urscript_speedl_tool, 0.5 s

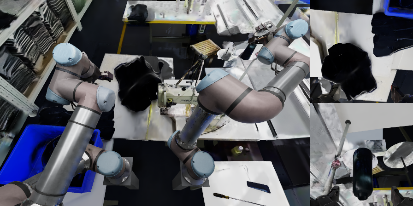R 634 567 816, 13 70 70, -98 0 18, 88. L -280 581 529, 1 89 46, -100 1 -1, 87. Camera 1097, 0 83 55, 100 0 0

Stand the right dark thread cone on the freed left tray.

speedl(in_tool([-0.003, -0.005, 0.119, 0.00, 0.00, 0.00]), a=5) # right
rq_move(0) # right
speedl(in_tool([0.000, 0.000, 0.000, 0.00, 0.00, 0.00]), a=5) # left
rq_move(1) # left
